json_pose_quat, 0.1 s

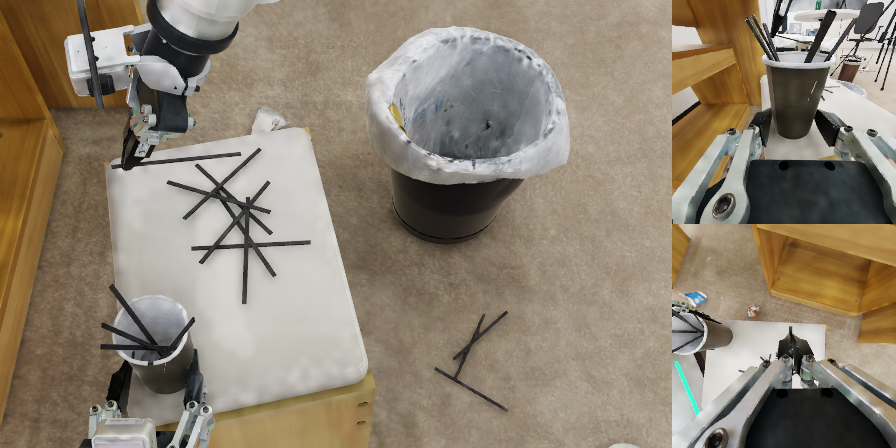R 577 19 540, 21 41 -89, 91 -41 3, 3. L 434 95 455, 75 -62 -23, -64 -77 0, 56. Camera 130 149 1138, 39 -33 -86, -64 -77 0
{"right": {"position": [0.577, 0.019, 0.540], "rotation": [0.115, -0.815, -0.529, -0.206], "gripper": 0.003}, "left": {"position": [0.434, 0.095, 0.455], "rotation": [0.212, 0.737, -0.267, 0.584], "gripper": 0.056}}

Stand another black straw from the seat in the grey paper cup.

{"right": {"position": [0.544, 0.044, 0.581], "rotation": [0.180, -0.788, -0.500, -0.311], "gripper": 0.000}, "left": {"position": [0.434, 0.094, 0.455], "gripper": 0.051}}
